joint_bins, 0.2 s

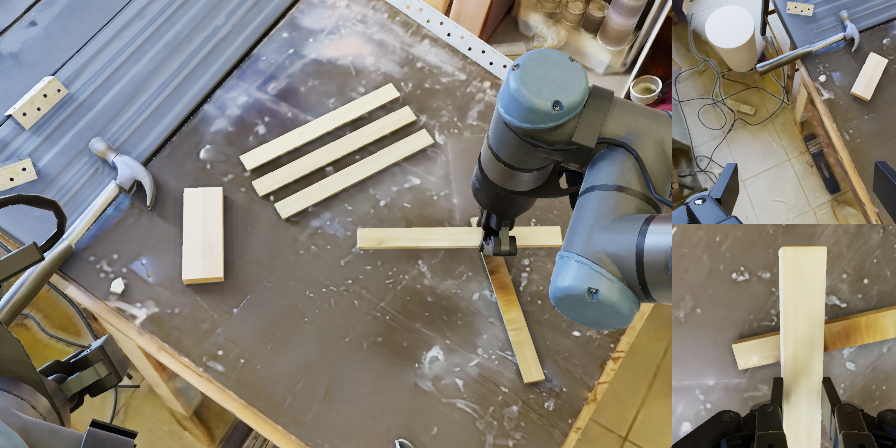R joints -56 -89 -131 -50 90 156, 401 -167 75, 0 1 -100, -84 53 0, 26. L joints -46 -54 -110 -85 72 39, 373 341 416, 46 0 -89, 1 -100 0, 87. Camera 120 239 1008, 38 -24 -89, -54 -84 0

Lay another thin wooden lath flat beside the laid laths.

120 102 157 125 128 81 0 128 128 128 128 128 128 255
